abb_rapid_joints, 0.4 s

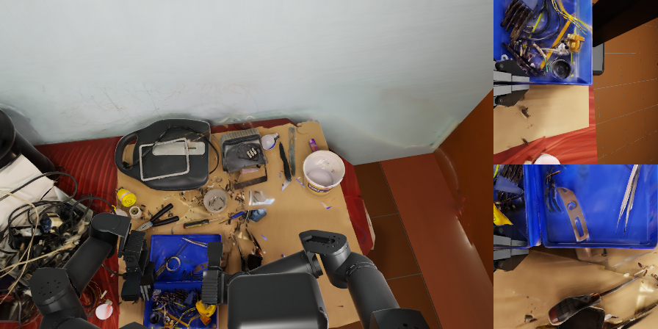R joints -52 0 109 -95 -137 -19 -79, 219 133 45, 9 -1 -100, -5 -100 0, 5. L joints -42 56 -75 -68 -28 -78 -70, 213 362 49, -52 -1 -85, -2 100 0, 4. Camera 43 43 1292, 45 -2 -89, -4 -100 0
T_ROB_R: MoveAbsJ [-52.4,-0.3,108.9,-94.8,-137.0,-19.5,-78.9], vmax, fine, tool0;
T_ROB_R: g_MoveTo 4.6;
T_ROB_L: MoveAbsJ [-41.7,55.9,-74.5,-68.4,-27.9,-77.6,-70.5], vmax, fine, tool0;
T_ROB_L: g_MoveTo 4.1;

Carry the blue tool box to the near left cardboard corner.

T_ROB_R: MoveAbsJ [-52.3,-0.1,109.3,-94.2,-136.4,-19.7,-78.6], vmax, fine, tool0;
T_ROB_R: g_MoveTo 0.0;
T_ROB_L: MoveAbsJ [-41.4,55.4,-74.5,-67.7,-28.6,-77.9,-69.9], vmax, fine, tool0;
T_ROB_L: g_MoveTo 0.0;
